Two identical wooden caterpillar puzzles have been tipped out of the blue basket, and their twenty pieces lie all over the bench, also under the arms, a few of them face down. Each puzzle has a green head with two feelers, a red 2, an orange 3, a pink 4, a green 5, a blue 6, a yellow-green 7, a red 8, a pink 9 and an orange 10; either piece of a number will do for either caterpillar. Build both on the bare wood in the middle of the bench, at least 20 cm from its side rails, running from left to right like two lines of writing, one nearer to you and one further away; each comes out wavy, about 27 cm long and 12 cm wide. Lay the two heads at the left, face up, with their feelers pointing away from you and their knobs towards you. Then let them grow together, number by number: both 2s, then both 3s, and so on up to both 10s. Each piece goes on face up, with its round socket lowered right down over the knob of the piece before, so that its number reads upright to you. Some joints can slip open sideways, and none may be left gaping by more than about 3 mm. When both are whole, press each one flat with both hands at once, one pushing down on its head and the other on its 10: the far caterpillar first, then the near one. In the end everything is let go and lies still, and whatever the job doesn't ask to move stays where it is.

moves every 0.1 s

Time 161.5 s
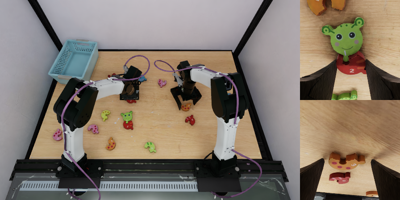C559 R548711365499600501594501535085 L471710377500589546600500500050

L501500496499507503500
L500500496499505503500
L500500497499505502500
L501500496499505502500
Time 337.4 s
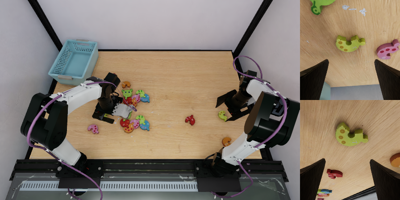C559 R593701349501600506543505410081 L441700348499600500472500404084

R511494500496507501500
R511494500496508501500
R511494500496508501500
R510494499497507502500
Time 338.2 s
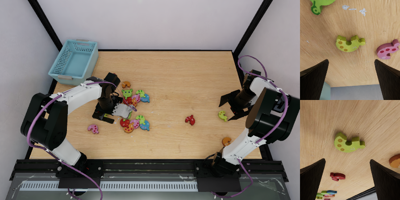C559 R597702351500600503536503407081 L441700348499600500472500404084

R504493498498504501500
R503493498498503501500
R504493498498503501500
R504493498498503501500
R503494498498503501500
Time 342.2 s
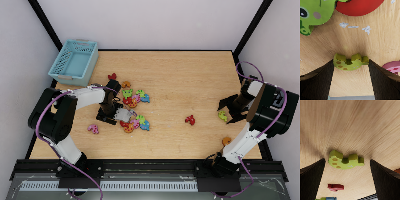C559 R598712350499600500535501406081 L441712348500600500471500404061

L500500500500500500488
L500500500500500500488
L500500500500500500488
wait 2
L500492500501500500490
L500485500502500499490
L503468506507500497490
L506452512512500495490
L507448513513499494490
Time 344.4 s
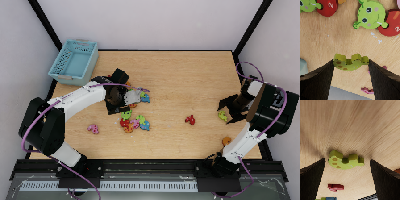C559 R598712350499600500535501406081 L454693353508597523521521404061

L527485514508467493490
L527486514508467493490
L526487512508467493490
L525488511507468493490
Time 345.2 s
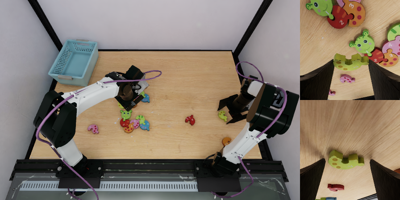C559 R598712350499600500535501406081 L468691356502595532571521432061

L524492509507467495490
L524492510508467495490
L524493510508467496490
L524493510508468496490
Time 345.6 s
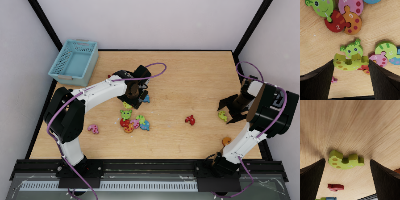C559 R598712350499600500535501406081 L473691358498594534585519452061

L524494510508468496490
L523495510509468496490
L523495509509467496490
L523496509509468496490
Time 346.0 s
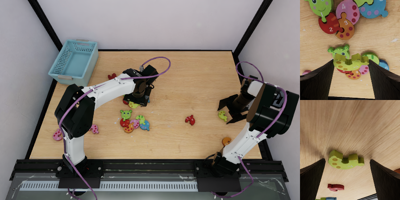C559 R598712350499600500535501406081 L481693360491593535597517480061

L523496509509468496490
L522497509509468497490
L522498508509468497490
L521499508509468498490
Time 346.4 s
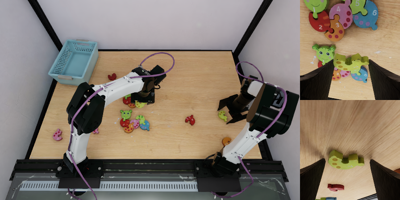C559 R598712350499600500535501406081 L487694361486593535599513504061

L521499507509468498490
L520500507509468498490
L519500507510468498490
L518501506510468499490
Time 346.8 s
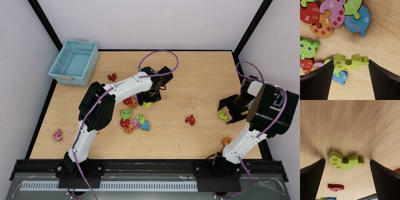C559 R598712350499600500535501406081 L495697363480592533593508535061

L518501506510469499490
L519500507510471499490
L518500507509472499490
L513501511509477499490
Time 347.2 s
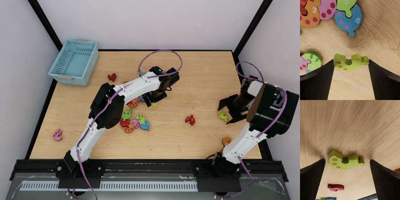C559 R598712350499600500535501406081 L502700365475592531582503557061

L507503513509482499490
L500501510508488501490
L497501511507492502490
L496502512507495502490
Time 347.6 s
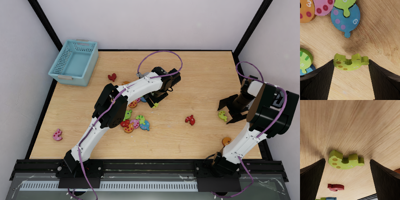C559 R598712350499600500535501406081 L503703366474592530576500566061

L495504513507496503490
L495504512507497503490
L492505511506498503490
L490506511505498504490
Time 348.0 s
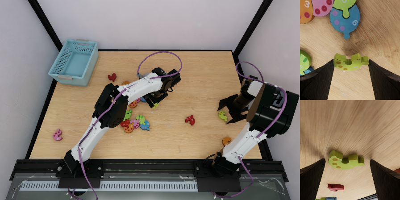C559 R598712350499600500535501406081 L503704366474592530575500566061

L489505511505498504490
L491502512506498503490
L491502510505499504490
L492500508505499504490
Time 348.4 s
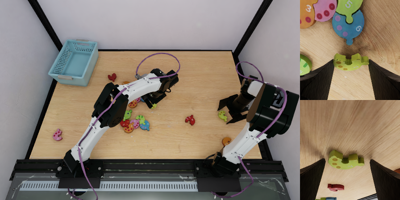C559 R598712350499600500535501406081 L501707367473592529574501567061

L494497509505499504490
L494497508505499504490
L494497508505499504490
L494497508505499504490
L494497508505499504490
L494497508505499504490
L495497507505499503490
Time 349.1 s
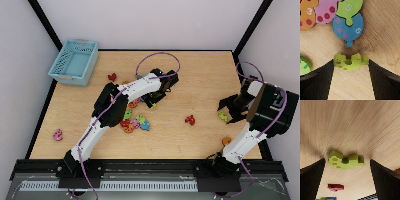C559 R598712350499600500535501406081 L500706368471591531574501567061

L496497506504499502490
L498498504503500501490
L499499502
hold
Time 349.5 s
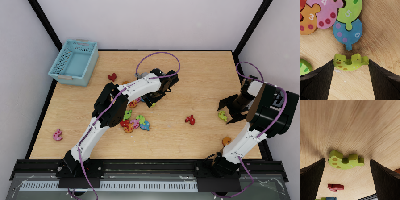C559 R598712350499600500535501406081 L500706369469589534574500567061

hold
hold
hold
L501498499
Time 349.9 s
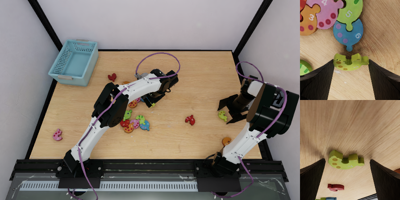C559 R598712350499600500535501406081 L499707369469589534574500567061

L501497500
L501497500
L501497500
L501497500
L501498502
L501499504500501499490
L500500505
L500501505
L499502504
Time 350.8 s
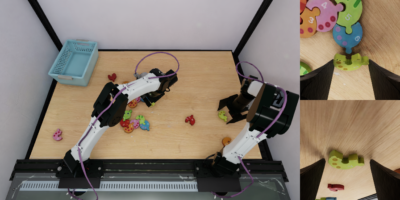C559 R598712350499600500535501406081 L499707370469589534574500568061

L499504503
L498505502
L497504502
L497503502
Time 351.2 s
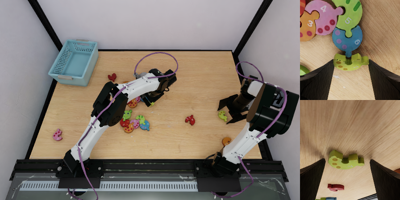C559 R598712350499600500535501406081 L498708371470589534574499568061

L497502502
L497501502
L496501502
L495501502
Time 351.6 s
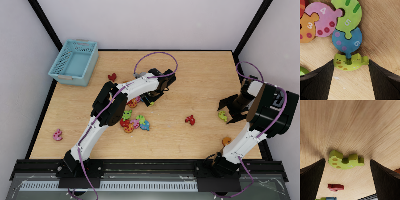C559 R598712350499600500535501406081 L498708372470589534574499567061

L495500501
L496500500
L497500500
L498500499
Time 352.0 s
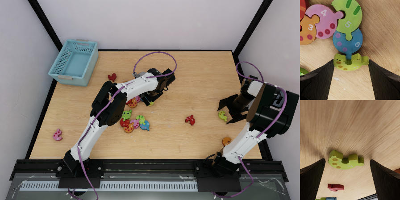C559 R598712350499600500535501406081 L497708372470589534574499567061

L498500499
L498500499
L498500499
hold
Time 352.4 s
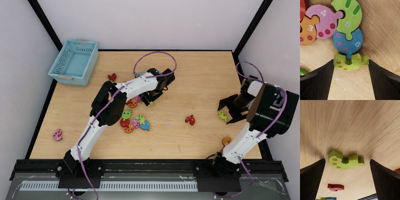C559 R598712350499600500535501406081 L497708372470589534575499567061

hold
hold
hold
hold
L500500501500500500509
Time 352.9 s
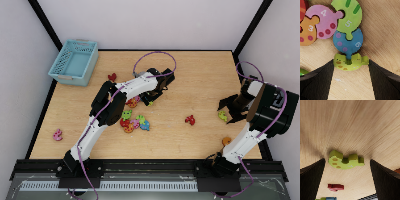C559 R598712350499600500535501406081 L496708372470589534575499567061

L499501502
L499502502
L499503503
L499504502
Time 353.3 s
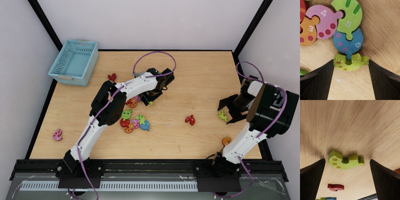C559 R598712350499600500535501406081 L496708373470589534575500566062

L499505501
L499506501
L499507501
L500507501
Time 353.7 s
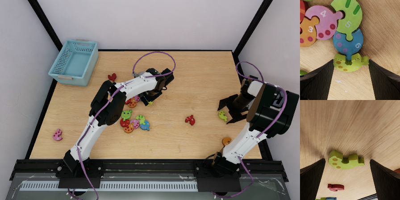C559 R598712350499600500535501406081 L496708373470589534575499566062

L500506501
L501506501
L501505501
L501506501
L501505501
L501505501
L501505501
L501505501
L501505501
L501505501
L501504500
L501504500
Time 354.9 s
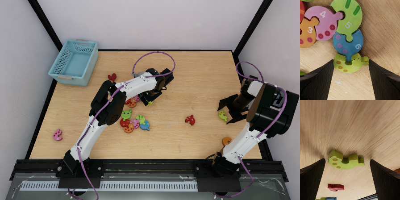C559 R598712350499600500535501406081 L495709373470589534575499567062

L501503500
L502502500
L502501499
L502500499
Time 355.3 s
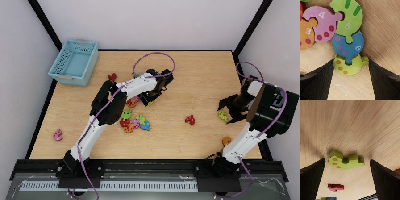C559 R598712350499600500535501406081 L495710373470589534574500567062

L502498499
L502497499
L502497499
L501497500
L501497500
R500500499500500500467 L501495501501501499526
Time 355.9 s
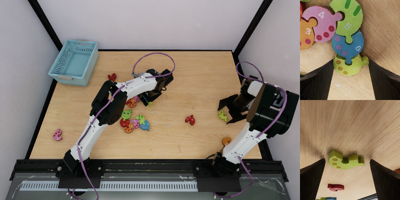C559 R598712350499600500535501406081 L495711373470589534574500567062

R500500500500500500467 L502493501501501499526
R500500499500500500476 L501492500501501499520
R499500499500500500489 L500491499
R500493500501500499489 L504476498503500497500
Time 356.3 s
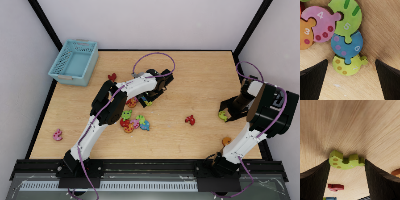C559 R598712350499600500535501406061 L495711374470589534575500567087

R500485500503500499489 L508462498505500495500
R501484500503500499490 L508459497505500495500
R503467505508501496490 L513445498507501493500
R505452511512500494490 L516435499509501491500
R504451511513499494490 L511441505509505492500
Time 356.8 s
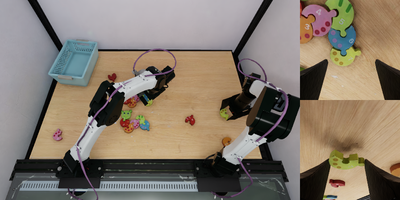C559 R599704351502600506535505407061 L498703374474589538575493566087

R503456510513498494490 L503452510508507493500
R493475503509493496490 L490462516506514496495
R484488497506489498490 L479469520504520499495
R474493494505483498490 L468471526504524501492
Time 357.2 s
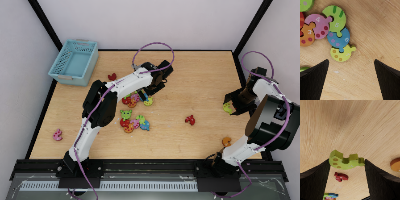C559 R598696353506599516539512409061 L496696377481588543582490556082

R466494491506479498490 L464468531505526501500
R471493493506481498490 L473469527506523500500
R471491493507480498490 L476470525506525500500
R470492492507480498490 L476474525506526501500
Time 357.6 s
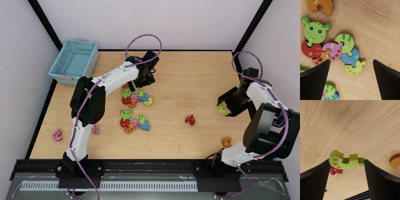C559 R590694351504598521555515418061 L485692385488588547592492539079

R472495491506482498490 L478478520505523501500
R470495490506481498490 L473479524505523501493
R470495491506480498490 L471479526506524501493
R474497492506482498490 L477480522506522500495
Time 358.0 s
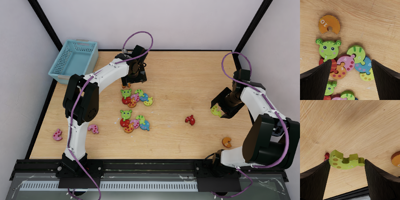C559 R581692348502597525569517430061 L476692391494588547598495521073

R471496492506481498490 L475481524506523500500
R470496492507480498490 L475482526506525500500
R473497493506482498490 L480483523506522500500
R472498493506481498490 L476485526507522500500
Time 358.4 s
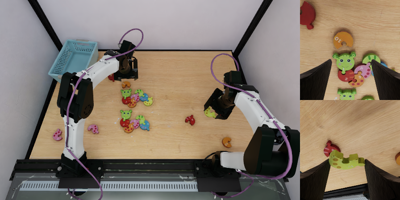C559 R573691345499596529580518443061 L467692397501588548600496505073

R472499493506481498490 L476488529507523500500
R474501493506483498490 L481489526506521500500
R470500492507481498490 L477495527505521500500
R468500492508479497490 L476501528504522501500
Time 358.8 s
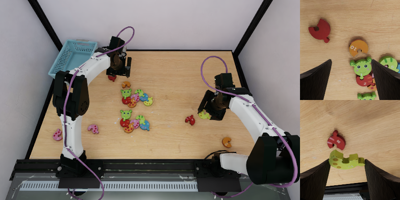C559 R564690342494595532590519460061 L457692403508587548599498487073

R463501491508476497490 L477509526502522500500
R461502491508475496490 L476514524501520500500
R463503491508475496490 L480511521501518500500
R463503492509475496490 L485505519502517499500
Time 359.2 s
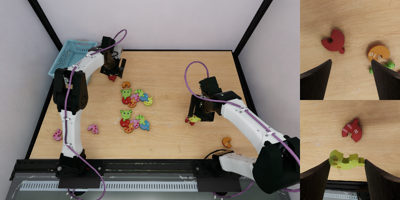C559 R552690339488593534597519483061 L449698408513589543597499474073

R463504492509475496490 L489498518503515499500
R462504493510475497490 L491495516504514498500
R462505493510475497490 L491494514504512498500
R462506493510475497490 L492495512503511498500
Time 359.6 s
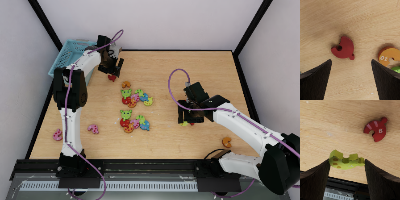C559 R540690334481592535598516510061 L445700412517589543593500463073

R461507494510475497490 L493495512503509498500
R459509494510475497490 L495494512503508498500
R458510495510475497490 L496494509503507498500
R457508496510474497490 L497493509503506498500
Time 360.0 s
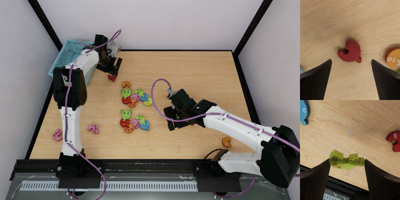C559 R526693329473590534591512540061 L442701415519588543590501457073

R457510496510474497490 L498493507502505498500
R455510497510474498490 L500492506502503498500
R455506499510476500490 L501493504502503497500
R455502501511477502490 L501493503502502497500
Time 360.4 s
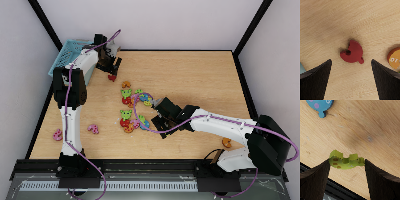C559 R515699324470591529578506562061 L441701416520588543590501456073

R458500502511479503490 L501493503502502497500
R461500501510481503490 L501493503502502497500
R466503504508485503490 L501493503502502498500
R470505507507489503490 L501494503
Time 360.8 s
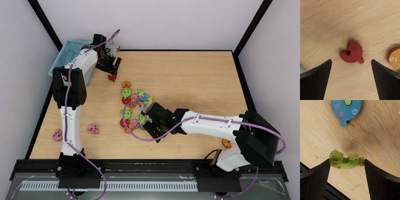C559 R508701323466590527567502575061 L441701416522588543589500455073

R477502509506493504490 L502494503
R480502510505495504490 L502494502
R482501510505496505490 L501494503
R483500509505497504490 L500494503
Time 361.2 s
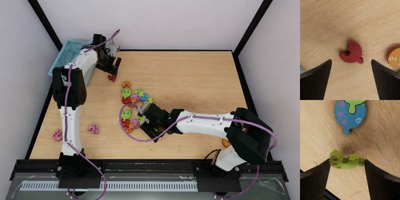C559 R505704324466590527563501578061 L441700416523587543589499454073

R484501509504498504490 L500494503
R485501509504498504490 L500495502
R485500510504498504490 L500497501
R486500510504499504490 L500497501
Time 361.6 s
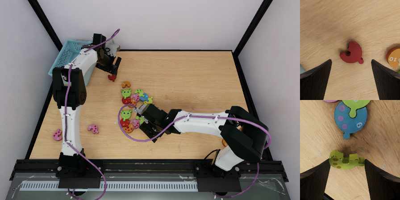C559 R503706325466590527563500578061 L441700416523587543589499454073

R486500510504499504490 L500497501
R486499509504499504490 L500497501
R487498509504499504490 L500497501
R489496509504499504490 L500497501
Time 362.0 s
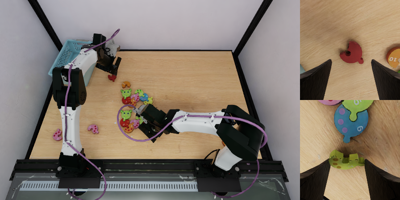C559 R503708325466590527563500578061 L441700416523587543589499454073

R489495508504499504490 L500497501
R490494508504499504490 L500497501
R490495507503499504490 L500497501
R491495507503499503490 L500497501
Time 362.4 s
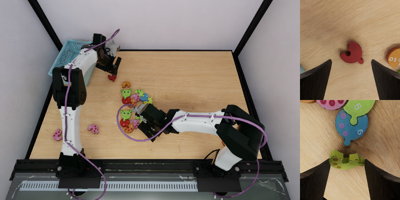C559 R501707326464589528562500578061 L441700416523587543589499454073

R494497505502499502490 L500497501
R497499502 L500498500
L500498500
hold
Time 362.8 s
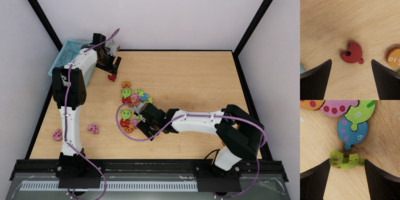C559 R499706327462588529561500579061 L441699416523587544589500454073

R502501499
R502501499
R502501499 L500503499
R502501499 L500503499
R502501499 L500503499
R502501499 L500502499
R502501499 L500502499
R502501499 L500502499
R501503500499501500490 L498510501500499500500
R500505501 L497517503501498500500
